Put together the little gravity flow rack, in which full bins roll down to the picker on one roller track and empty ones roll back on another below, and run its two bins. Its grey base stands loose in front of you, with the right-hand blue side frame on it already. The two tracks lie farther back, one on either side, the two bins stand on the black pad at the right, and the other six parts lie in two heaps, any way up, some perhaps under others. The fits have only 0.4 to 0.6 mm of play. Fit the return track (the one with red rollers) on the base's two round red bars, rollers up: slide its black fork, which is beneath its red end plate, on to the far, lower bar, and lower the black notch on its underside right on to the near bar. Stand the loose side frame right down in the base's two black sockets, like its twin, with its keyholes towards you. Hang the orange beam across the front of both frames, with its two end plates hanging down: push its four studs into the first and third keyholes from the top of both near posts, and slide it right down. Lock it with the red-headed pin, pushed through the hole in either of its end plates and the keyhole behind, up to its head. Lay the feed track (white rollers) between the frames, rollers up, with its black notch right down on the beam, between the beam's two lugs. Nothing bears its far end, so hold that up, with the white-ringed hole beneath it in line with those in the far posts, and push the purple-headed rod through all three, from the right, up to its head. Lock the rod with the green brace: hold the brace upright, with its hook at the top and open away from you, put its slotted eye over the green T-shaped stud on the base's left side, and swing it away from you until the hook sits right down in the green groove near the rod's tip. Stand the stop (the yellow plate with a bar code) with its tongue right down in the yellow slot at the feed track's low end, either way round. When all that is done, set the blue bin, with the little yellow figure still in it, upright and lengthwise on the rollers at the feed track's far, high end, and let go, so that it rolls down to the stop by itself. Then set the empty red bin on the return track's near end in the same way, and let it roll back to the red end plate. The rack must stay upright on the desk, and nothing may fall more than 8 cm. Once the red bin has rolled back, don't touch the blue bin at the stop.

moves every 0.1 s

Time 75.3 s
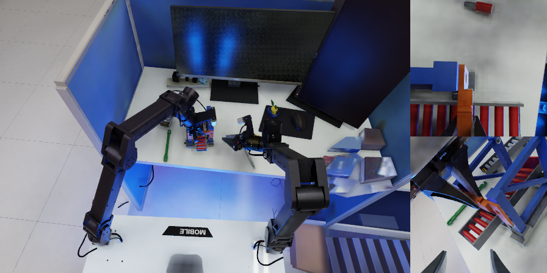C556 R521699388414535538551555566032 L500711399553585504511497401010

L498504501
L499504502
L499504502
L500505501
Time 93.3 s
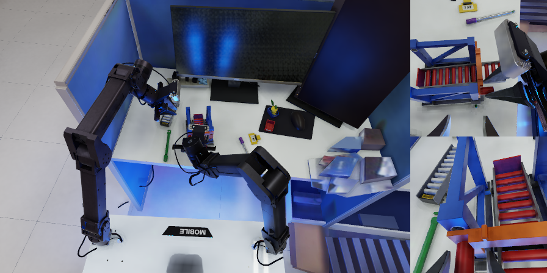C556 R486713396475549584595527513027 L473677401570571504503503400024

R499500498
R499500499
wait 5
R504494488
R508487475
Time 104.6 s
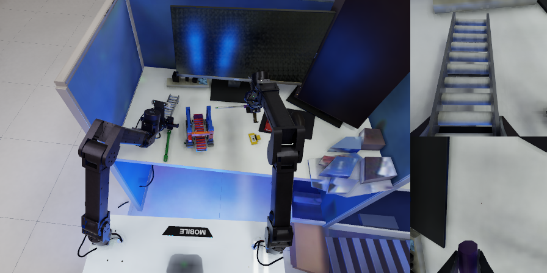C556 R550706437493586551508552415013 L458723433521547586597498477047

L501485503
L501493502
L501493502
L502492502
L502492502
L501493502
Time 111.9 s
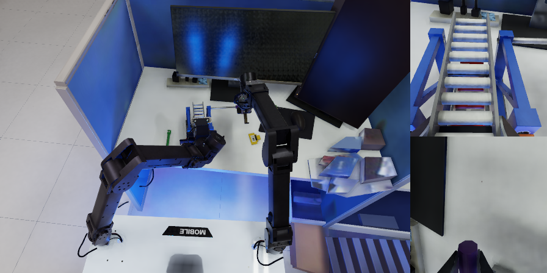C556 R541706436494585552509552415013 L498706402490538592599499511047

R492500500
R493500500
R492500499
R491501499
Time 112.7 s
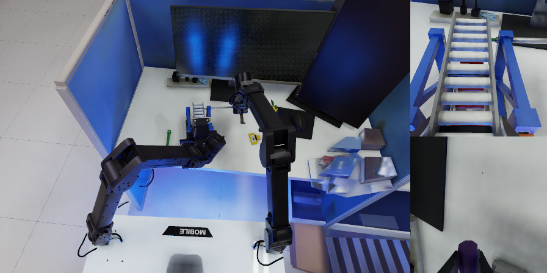C556 R537705435495585552509553415013 L498706402490538592599499511047

R493502500
R495502500
R497501501
R497502501
R497502500
R497502501
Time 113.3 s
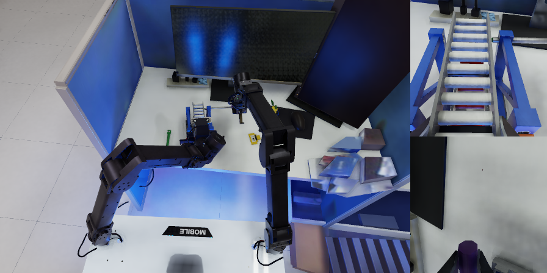C556 R536706435495585552509552415013 L498706402490538592599499511047

R497501501
R498501500
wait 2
R497500500
R494500499
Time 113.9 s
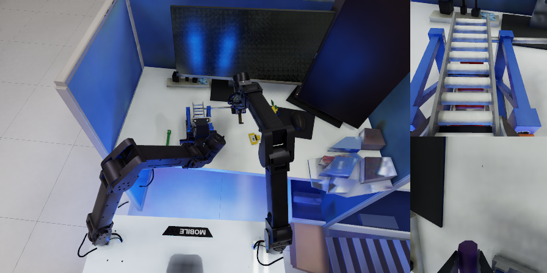C556 R535706435494585552509552415013 L498706402490538592599499511047

R493500499
R493500499
R493500499
R494500499
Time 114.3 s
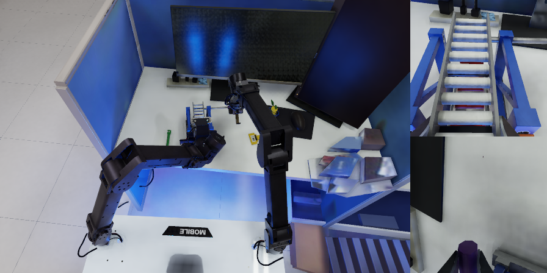C556 R531706435493585552509552415013 L498706402491538592599498511047

R494500499
R494500499
R495500499
R495500499
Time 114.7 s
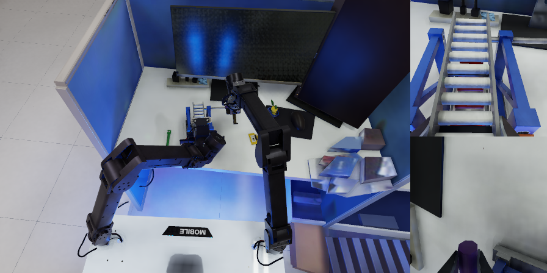C556 R529706435493585552509552415013 L498706402491538592599498511047

R494500499
R494500499
R494500499
R495500499
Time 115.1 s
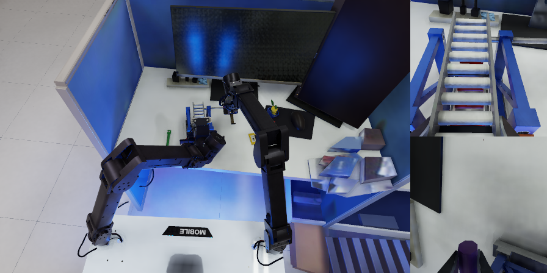C556 R526706434493585552509552415013 L498706402491538592599498511047

R495500499
R495500499
R495500499
R495500499
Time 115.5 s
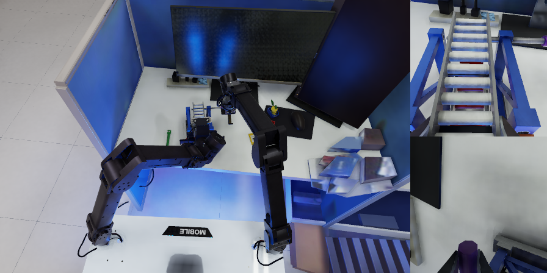C556 R524706434493585552509552415013 L498706402491538592599498511047

R495500499
R494500499
R495500499
R495499499
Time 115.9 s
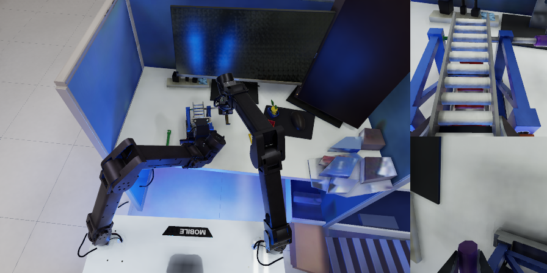C556 R521706434493585552509552415013 L498706402491538592599498511047

R495500499
R495500499
R495500499
R495500499
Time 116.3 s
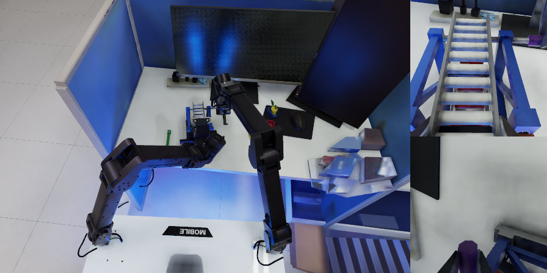C556 R518706433493585552509552415013 L498706402491538592599498511047

R495500499
R495499499
R494500499
R495500499
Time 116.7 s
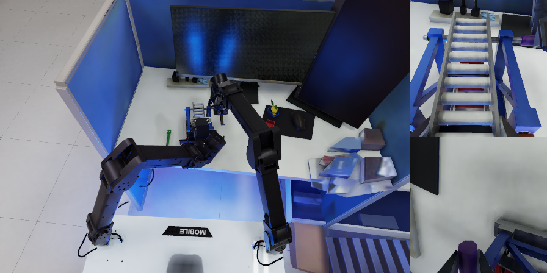C556 R516706433493585552509552415013 L498706402491538592599498511047

R495500499
R495500499
R495500499
R495499500
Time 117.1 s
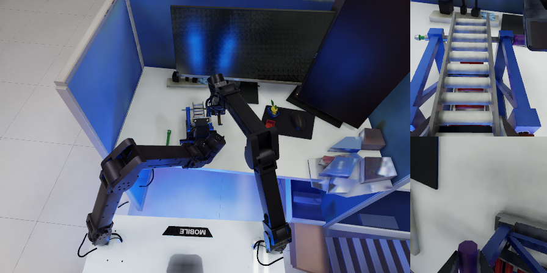C556 R513706433493585552509552415013 L498706402491538592599498511047

R495499499
R495500499
R495500500
R495499500
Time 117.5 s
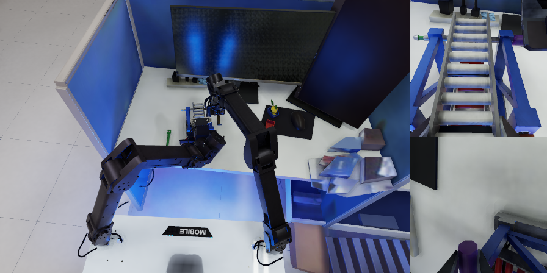C556 R513706433494586551509552415013 L498706402491538592599498511047

R495500500
R495500500
R495500500
R495500500
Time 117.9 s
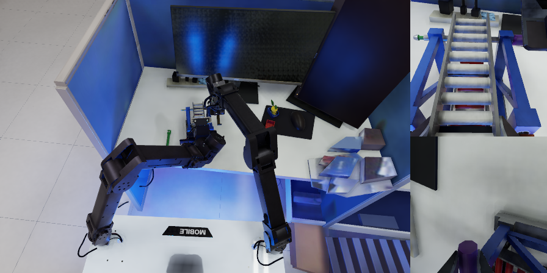C556 R513706433495586552509552415013 L498706402491538592599498511047

R496499500
R496499500
R496500500
R496500500
R496499500
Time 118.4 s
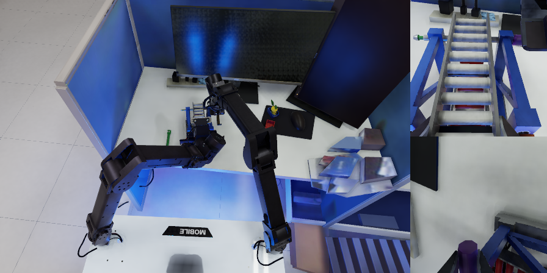C556 R513706433496585552509552415013 L498706402491538592599498511047

R497499500
R497500500
R497500500
R497499500 L500500500500500500514
R498500500 L500500500500500500511
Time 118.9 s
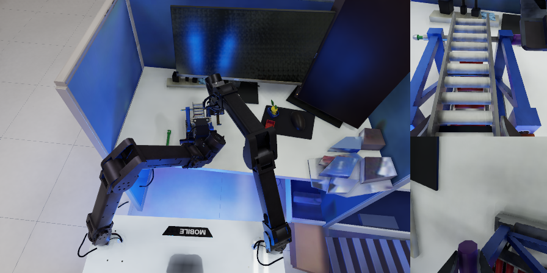C556 R512706433496585552509552415013 L498706402491538592599499511053

R497500500 L500500500500500500508
R498500499
R498499499
R498500499
R498500499499500501516
R498500499499500501516
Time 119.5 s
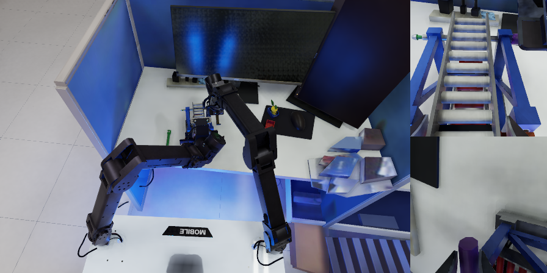C556 R510705433493585553509553416021 L498706402491538592599499511057

R500500499499501500512
R511504498498502497500
R511505498498502496500
R510504499498502497500
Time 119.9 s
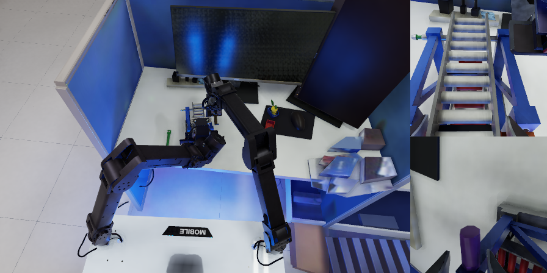C556 R509705433492585552509553416027 L498706402491538592599499511057

R509502500499502497500
R507501501500502498500
R506500502
R505500502
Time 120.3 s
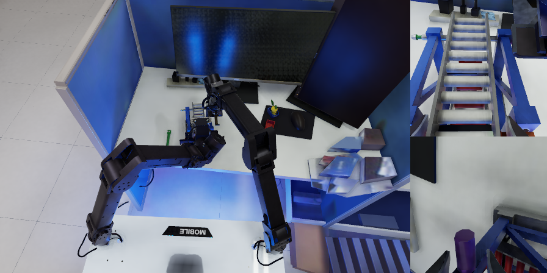C556 R510706432493586551508552415027 L498706402491538592599499511057

R503499502
R502499501
R500500500
hold
R503487492501500499500 L502494487
